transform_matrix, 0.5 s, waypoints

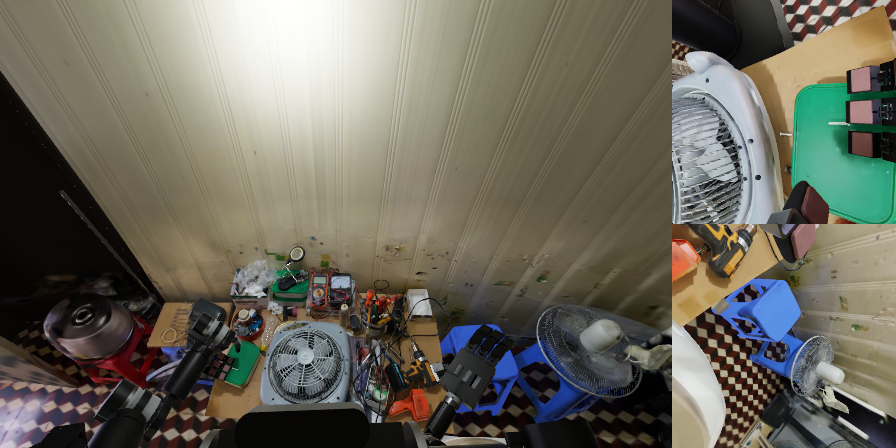R 350 -470 397, 93 2 -37, 1 -100 -2, 117, tips -37 85 167, 68 210 227, 65 238 202, 64 257 170. L 520 377 136, 74 -25 -63, 54 -34 77, 71, tips -26 -97 158, -14 -170 179, -20 -191 153, -21 -210 126. Camera -48 -41 1521, 69 -2 -73, -4 -100 -1
right matrix: 0.367 0.010 0.930 0.350 -0.013 -1.000 0.016 -0.470 0.930 -0.018 -0.367 0.397; gripper: 0.117; thumb: -0.037 0.085 0.167; index: 0.068 0.210 0.227; middle: 0.065 0.238 0.202; ring: 0.064 0.257 0.170
left matrix: 0.409 0.537 0.737 0.520 0.905 -0.344 -0.252 0.377 0.118 0.770 -0.627 0.136; gripper: 0.071; thumb: -0.026 -0.097 0.158; index: -0.014 -0.170 0.179; middle: -0.020 -0.191 0.153; ring: -0.021 -0.210 0.126

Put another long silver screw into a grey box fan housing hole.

right thumb: -0.037 0.084 0.167
left matrix: 0.376 0.549 0.746 0.516 0.919 -0.324 -0.225 0.372 0.118 0.770 -0.627 0.130; gripper: 0.070; index: -0.014 -0.170 0.180; middle: -0.020 -0.190 0.153; ring: -0.021 -0.211 0.126
